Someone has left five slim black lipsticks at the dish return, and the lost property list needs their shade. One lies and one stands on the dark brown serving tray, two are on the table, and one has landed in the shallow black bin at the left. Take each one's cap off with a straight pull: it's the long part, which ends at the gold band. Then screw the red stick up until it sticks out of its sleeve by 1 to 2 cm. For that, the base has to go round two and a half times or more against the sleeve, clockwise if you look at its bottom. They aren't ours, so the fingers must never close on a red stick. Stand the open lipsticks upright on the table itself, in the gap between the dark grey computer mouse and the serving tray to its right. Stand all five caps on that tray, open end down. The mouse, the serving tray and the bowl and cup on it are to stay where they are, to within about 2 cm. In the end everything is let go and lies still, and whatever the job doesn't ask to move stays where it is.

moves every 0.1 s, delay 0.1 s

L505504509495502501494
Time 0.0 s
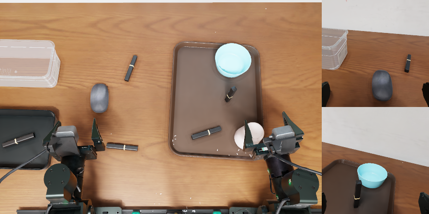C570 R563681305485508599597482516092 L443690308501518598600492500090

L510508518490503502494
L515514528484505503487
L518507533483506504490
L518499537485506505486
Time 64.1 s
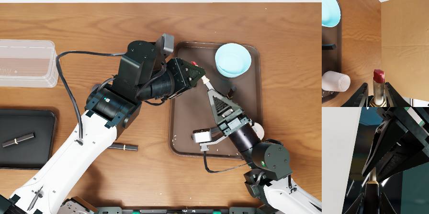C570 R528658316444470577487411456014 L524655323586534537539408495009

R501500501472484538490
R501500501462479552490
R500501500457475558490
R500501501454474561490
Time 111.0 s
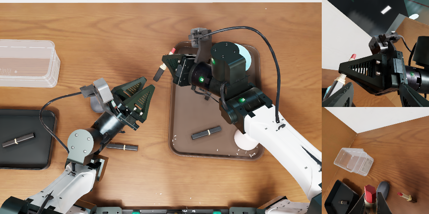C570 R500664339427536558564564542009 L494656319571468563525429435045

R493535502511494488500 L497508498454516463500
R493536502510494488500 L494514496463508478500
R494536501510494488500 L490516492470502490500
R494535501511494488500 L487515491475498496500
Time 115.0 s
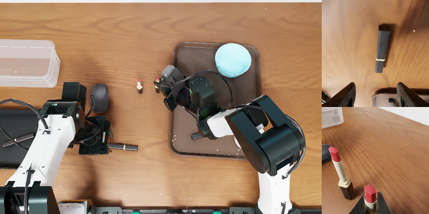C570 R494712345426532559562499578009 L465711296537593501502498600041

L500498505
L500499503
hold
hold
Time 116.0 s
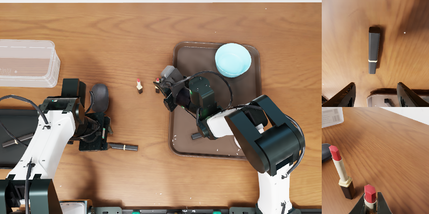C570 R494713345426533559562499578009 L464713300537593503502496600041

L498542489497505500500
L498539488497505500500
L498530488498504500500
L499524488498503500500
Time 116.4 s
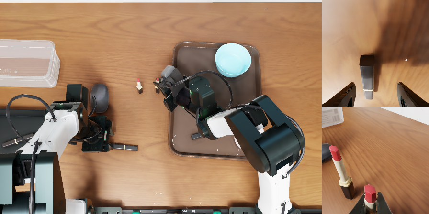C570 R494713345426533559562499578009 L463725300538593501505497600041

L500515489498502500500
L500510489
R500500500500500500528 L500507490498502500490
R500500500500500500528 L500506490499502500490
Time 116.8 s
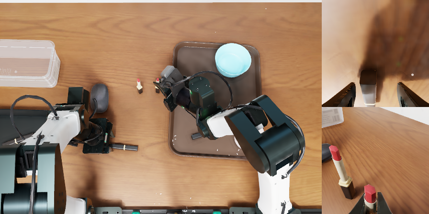C570 R494713345426533559562499578028 L463727300538593500506497600034

R500500500500500500515 L500506491499501500495
L500506491
L500504493
L500502496
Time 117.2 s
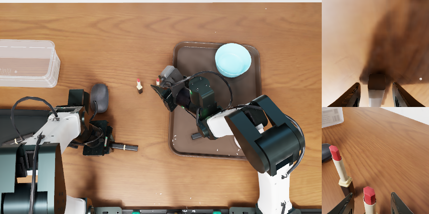C570 R494713345426533559562499578036 L463728298538593499507498600031

L500501498500501500469
L500501498500501500469
L500501497499500500487
L500501497499500500487
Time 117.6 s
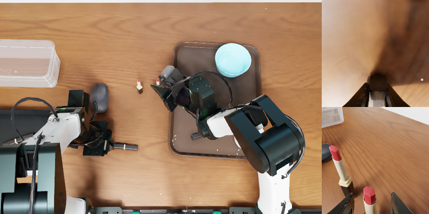C570 R494713345426533559562499578036 L463728298538592500507497600014

L500501498499500500487
R508495494 L500494498
R515490488500500501500 L500487498
R524474480502502505505 L503475502502501500490
R527451479506503511505 L505463512507503499490
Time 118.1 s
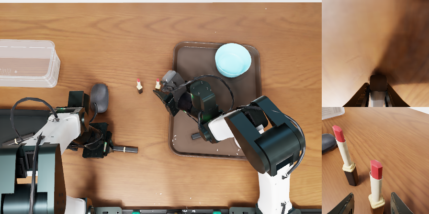C570 R497716339427537558562501578038 L463727294538592495507502600014

R530432479509505518511 L513455524515506497490
R531428476508506522509 L520451533521510495490
R531430472506506524513 L528450533523514493490
R531431471505506525509 L533449532523515491490
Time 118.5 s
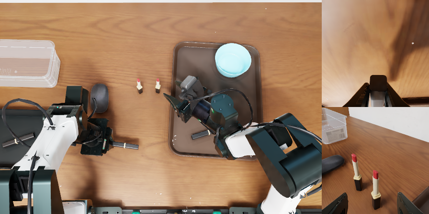C570 R507696331427515566567503574053 L466715299539592505514488598014

R532431471505507526511 L536449531524516490490
R534432472505508526508 L537447531524517490490
R536433473505509527506 L538446530525517490490
R538433474505510527500 L538444532526518489490
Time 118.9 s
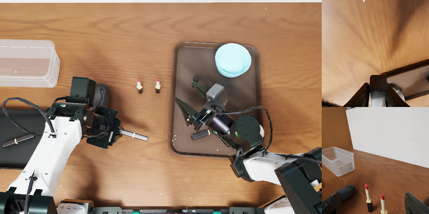C570 R516675321430492571569514571065 L475704306546587517528468591014

R535440477504509525500 L539443530526518489490
R533446480504509523500 L539441529526518489490
R523468489501506516500 L538442526525518490490
R515484496499504510500 L537442524524517490490
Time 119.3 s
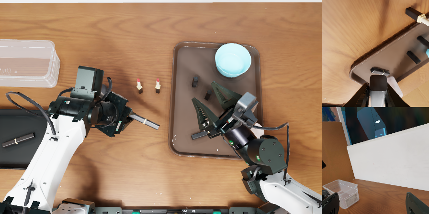C570 R524657313440471574571524567066 L484693313556578527538447576014

R508496501497503505500 L530451518520514491490
R506498500498502504500 L530451517520514491490
R506495499500502504500 L532450518520515491490
R505495498501501503500 L530452517519514492490
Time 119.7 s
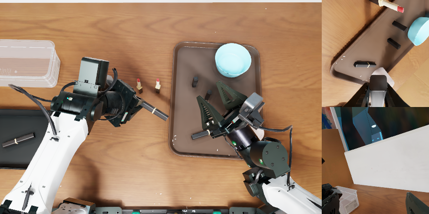C570 R525658314442473577571528564066 L490683319563570533543433561014

R504494498 L531452517519515492490
R503495498 L532454517519516492490
R501497499 L529458515517514492490
L530455514518515492490
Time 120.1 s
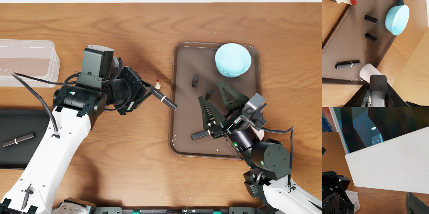C570 R526656313442471576571529565066 L497674324571561536545422544014

L532452514519516492490
L530455513517515492490
L531454512518515492490
L532452513519516492490
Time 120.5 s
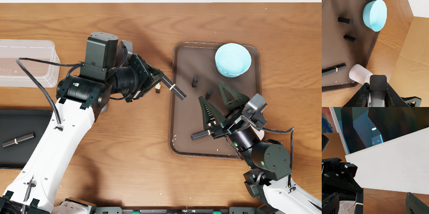C570 R526656313442470576571529565066 L502666329577552536545415528014

L529456510517515493490
L531458505517515493490
L532461502517514493490
L528465500514512494490
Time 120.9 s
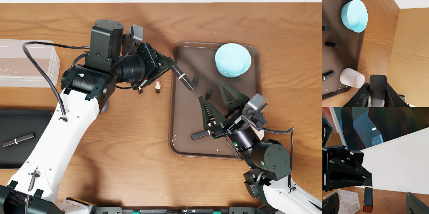C570 R526656313442470576571529565066 L509659333583544535543410510014

L525473493510510495490
L523478489508507496490
L522481487507506496490
L518485487505505497490
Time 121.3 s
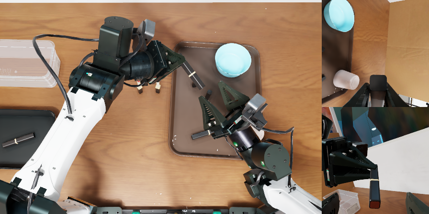C570 R526656313442470576571529565066 L515656331586539532541409501014

L512487489503503497490
L510486489503502497490
L510485488503501497490
L510486487503501497490
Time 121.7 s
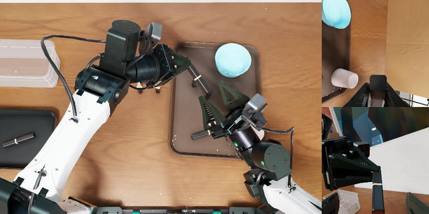C570 R526656313442470576571529565066 L517657329587539531541409500014

L510485488503501497490
L509486490503501497490
R500500500499500500484 L507485492503501497490
R500500500499500500484 L506484493502501497490
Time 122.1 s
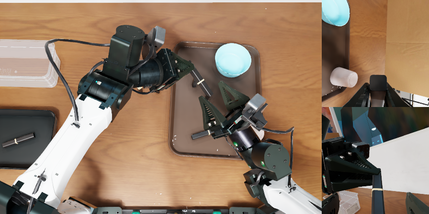C570 R526656313442470576571529565058 L519658327587539531541409499014

R500500500500500500492 L505483494503501497490
L505483494503502497490
L505483494503502497490
L506483494503502497490
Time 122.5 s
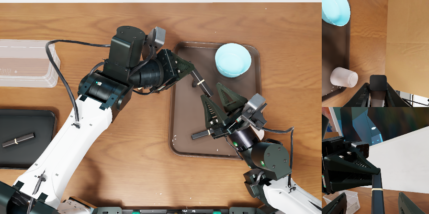C570 R526657313442471576571529564051 L519657327587539531541409499014

R500499500500500500484 L505484495503501497490
R500499500500500500484 L504487497502501498490
R500499500500500500492 L502491499
L501494500
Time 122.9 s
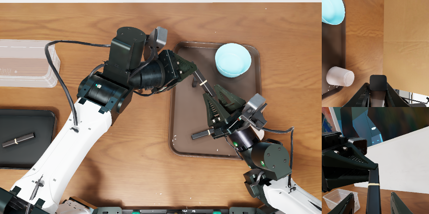C570 R526657313442471576571529564035 L520655326588537531540408498014

L501494501
L501495501
L501497500
hold
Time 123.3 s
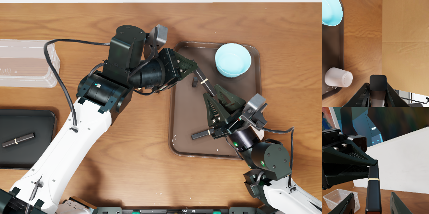C570 R526657313442471576571529564035 L520653326588536531539408496014

hold
hold
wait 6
R500499500501500501493
R500499500501500501493
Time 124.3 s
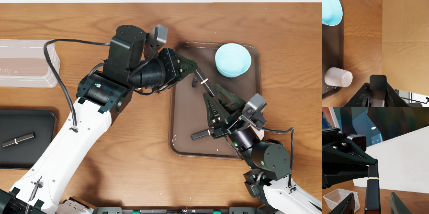C570 R526657313442471576571529564031 L520653326588536531539408497014

hold
R500503501
R500502501
hold
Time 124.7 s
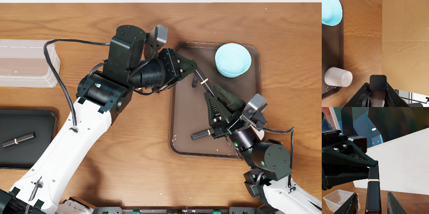C570 R526656313443470576571529565028 L520653326588536531539408497014

R500501500499500500472
R500501500499500500472
R500500500500500500487
R500500499500500500487
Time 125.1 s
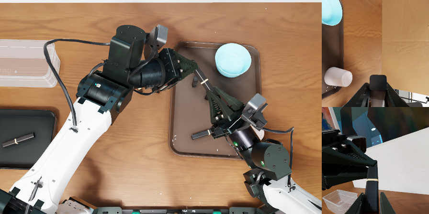C570 R526656314443470576571529564014 L520653326588536531539408497014

R500500499500500500487
L497499504
L495498508
L489494515
L484491522
L476488531
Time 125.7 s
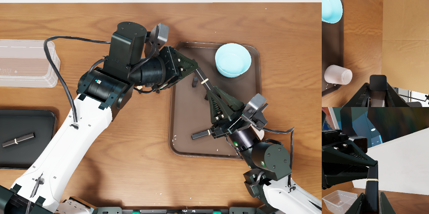C570 R526656313443470577571529564014 L520653326589538526539408499014

L469483540505497499490
L468486542509496501490
L480499529510501503490
L492517516514504507490
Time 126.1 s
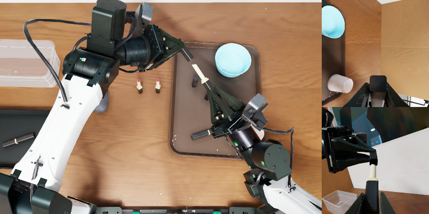C570 R526656314443470577571529564014 L512648338588536532539408495014

L498529509517506510490
L501539506521505512490
L501551504522504514490
L504555501522503516490
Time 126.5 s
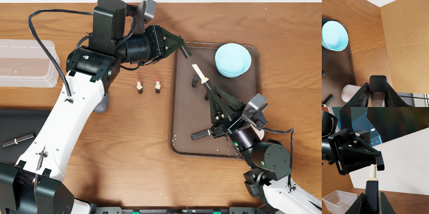C570 R526656314443470577571529564014 L513657341587536533546416471014

L504552499523503516490
L503549499524503516490
L502549499524503517490
L502549499524503517490
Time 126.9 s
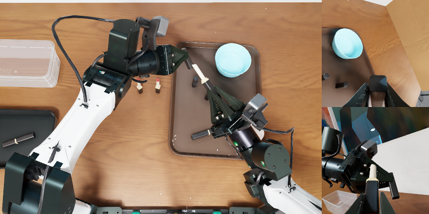C570 R526656314443470577571529564014 L517668341585537537552430451014

L502551500524502517490
L502555500523502517490
L501559500521502518490
L500560499521501519490
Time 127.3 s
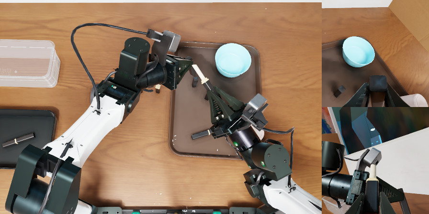C570 R526656314443470577571529564014 L520679341583536543555452432014

L500558499522501519490
L500558499522501518490
L499559499521501518490
L497561498516501517490
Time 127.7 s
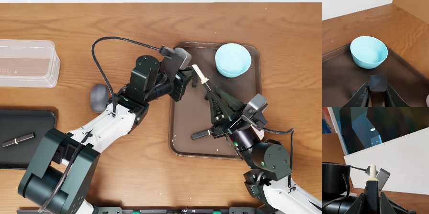C570 R526656314443470577571529564014 L524691342581533548556479420014

L495561497513500515490
L492558497508499512490
L491554496503498510490
L490547495500497507490
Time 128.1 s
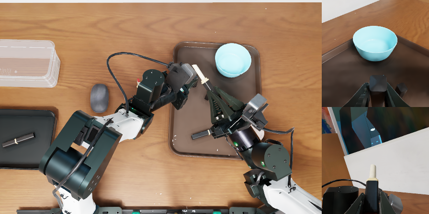C570 R526656314443470577571529564014 L524706343579535551556494417014

L491539495500497505490
L490535495499498505490
L490533494498498505490
L490529494498498504490
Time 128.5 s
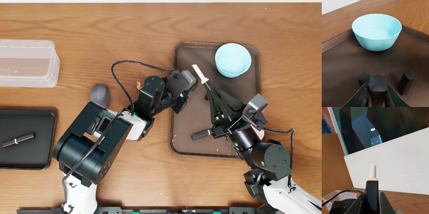C570 R526656314443470577571529564014 L524712343579535551556496417014

L490526494498497504490
L490526494497497504490
L490525494497497504490
L490525494497498504490
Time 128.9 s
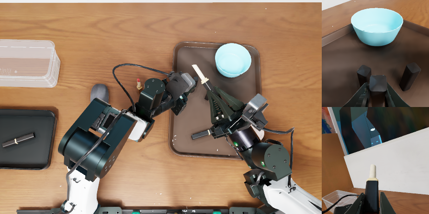C570 R526656314443470577571529564014 L524716343578535551556496417014

L491523494498498504490
L491519494498498504490
L491517494498498503490
L491515494498498503490
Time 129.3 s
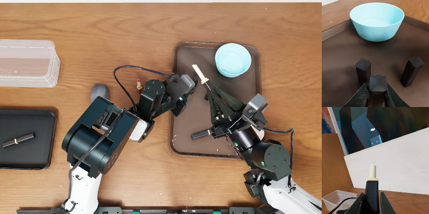C570 R526656314443470577571529564014 L524718343578535551556496417014

L491515494498498503490
L491515494498498503490
L491515494498498504490
L492513496498498503490
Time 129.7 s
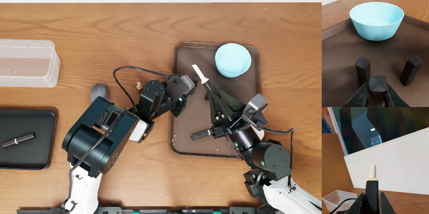C570 R526656314443470577571529564014 L523719342578537551556496417014

L494508498499498502490
L496504500
L498501501
hold
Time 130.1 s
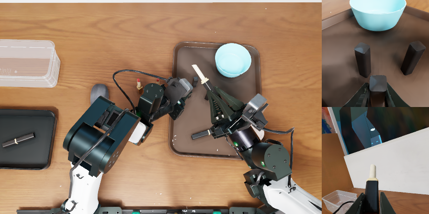C570 R526656314443470577571529564014 L522722341577539551557496418014

hold
L499499501501500500523
L500500500500500500523
L500500500500500500518
hold
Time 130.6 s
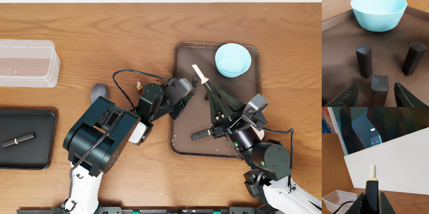C570 R526656314443470577571529564014 L522721342576538552558497418036

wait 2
R500500500509505487490 L497486497
R500500500519511474490 L494471495499500499500
R499500500523513469490 L494461495
R499500500525514465490 L496444496501499494500
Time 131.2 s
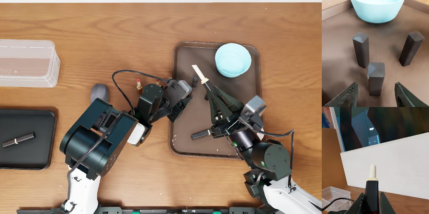C570 R526657314443471577580505560014 L520717339575542551558495419036

R499500500526515464490 L494445492498498493500
R499499500528515462490 L491446488494498492500
R500499500522512471490 L494458493496498493500
R499498500523512470490 L493458490493498491500
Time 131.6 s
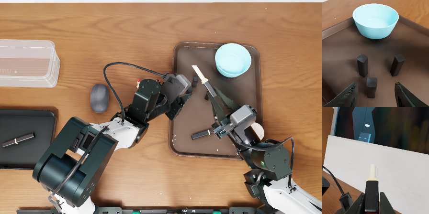C570 R526658314444471577582469548014 L519705336575541551559491420036

R499499500525513467490 L491460485489497490500
R499499500527515464490 L490452483488496488500
R499498500531517458490 L492446483486495485500
R499498500535519453490 L492447482483495484500
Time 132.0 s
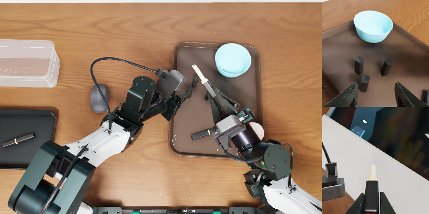C570 R527659314444471577571435527014 L515696330576544549562477425036

R499498500529516461490 L496456488486496485500
R499498500532517458490 L500452493487495484510
R499498500535519453490 L502450494484495483510
R499498500540522446490 L502444493482493481512
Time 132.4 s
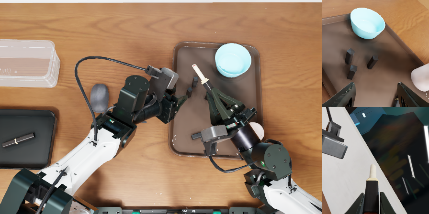C570 R527659315444471578539408493014 L513690325577547544563457436046

R499498500543524443490 L503440494482493480508
R499498500532517458490 L503440493481493479511
R499498500520511474490 L502443493480493480507
R499499500510505487490 L502444491479492480508
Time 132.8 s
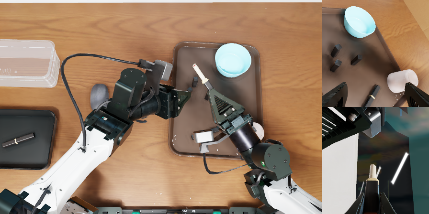C570 R528659316444470577493409460014 L513678322579545541561436453060

R499499500506503493490 L502443490479492480506
R500499500503502496490 L501442490479492480505
R500499500502501498490 L501442490479493480500
L502445491480493480500
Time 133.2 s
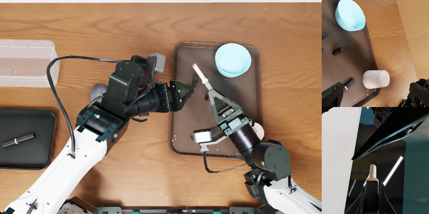C570 R528659316444470577487411456014 L514667318582543538554419476066

L503448492481494481500
L509460499485495485500
L513468505490497488500
L514478507493498491500
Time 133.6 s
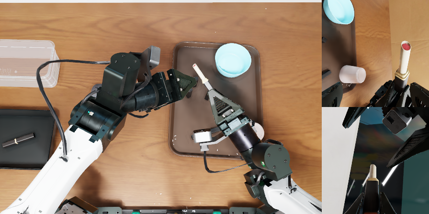C570 R528659316444470577486411456014 L516658318584538538544410493066

L514485507496499493500
L514485505498500495500
L513483504500501496500
L512483505501501496500
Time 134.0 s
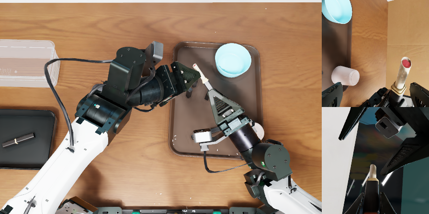C570 R528658316444470577486412455014 L519659321585538537542409499066

L511484506502501496500
L511484505502501496500
L511484505502500497500
L509482503503500497482
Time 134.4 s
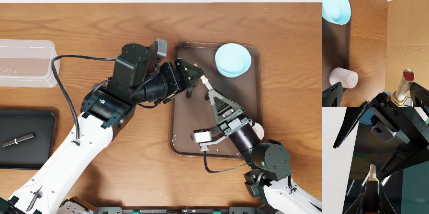C570 R528658316444470577486412455014 L521660323585538536541409499062

L507481502503500497482
L505481501503500497491
L504484501502500497500
L504484501502500497500
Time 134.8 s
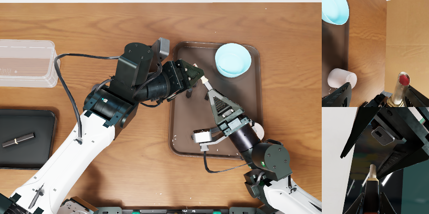C570 R528659316444470577486412456014 L522660323585538536541409498049

L504484501502500497500
L503486501502500497482
L502490500501500498482
L501495499500500499491
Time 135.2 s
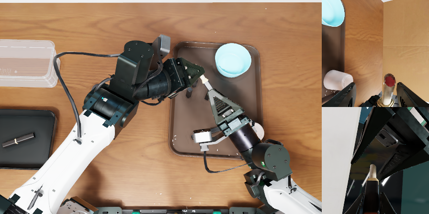C570 R528658316444470577486412455014 L522656324586535537539408497032

L501497499
hold
hold
hold
